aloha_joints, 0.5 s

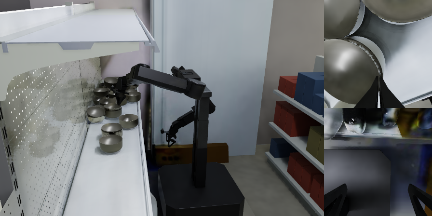R joints 40 5 -1 -99 -4 0 39, 214 -232 -362, 35 0 -94, 0 -100 1, 99. L joints 109 -4 -115 84 108 29 -68, 611 -29 83, 24 9 -97, -70 -68 -23, 1. Torso joints 120. Base. Camera 567 2039 795, -12 -93 -34, -99 13 0
[1.899, -0.071, -2.007, 1.471, 1.883, 0.503, -1.189, 0.01, 0.692, 0.083, -0.017, -1.733, -0.078, 0.003, 0.689, 0.99, 0.120, 0.000, 0.000, 0.000]

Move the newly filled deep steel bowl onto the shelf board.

[1.899, -0.073, -2.007, 1.471, 1.882, 0.503, -1.189, 0.30, 0.692, 0.083, -0.017, -1.733, -0.078, 0.003, 0.689, 0.99, 0.120, 0.000, 0.000, 0.000]
